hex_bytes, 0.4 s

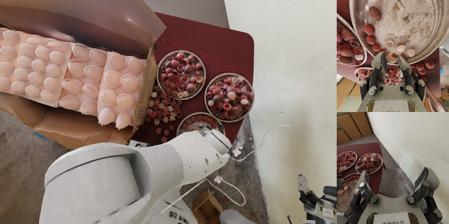R 501 407 -237, 28 29 91, 95 2 -30, 126. L 160 621 -123, 12 99 0, -65 8 -76, 29. Camera 704, 0 100 -4, 100 0 0

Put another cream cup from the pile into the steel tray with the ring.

8008008008008008000009197FA8347EF8266B8D0A
